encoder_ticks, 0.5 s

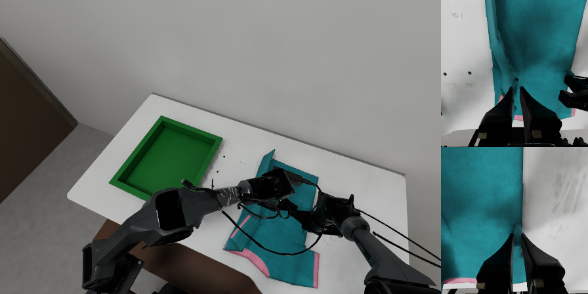R joints 16 118 -67 0 42 16, 345 -212 27, 2 1 -100, -3 -100 -1, 12. L joints -47 135 -118 7 71 -48, 348 -57 88, 10 -2 -99, -4 -100 1, 12. Camera 84 0 788, 49 21 -84, 38 -92 0
2230,3386,1282,2047,2528,2233,12,1508,3587,709,2123,2858,1499,12

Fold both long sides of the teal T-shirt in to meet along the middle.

2229,3386,1282,2047,2529,2233,0,1497,3598,683,2130,2865,1481,44
